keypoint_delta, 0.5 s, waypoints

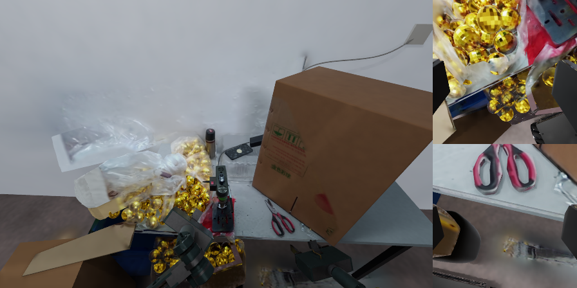R 347 799 314, -16 68 72, 98 0 21, 80. L -93 660 350, -7 79 61, 82 40 -41, 68. Base. Camera 891, 0 64 77, 100 0 0

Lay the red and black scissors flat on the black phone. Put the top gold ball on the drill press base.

R500500500 L500500500496498502504502498 B522512503
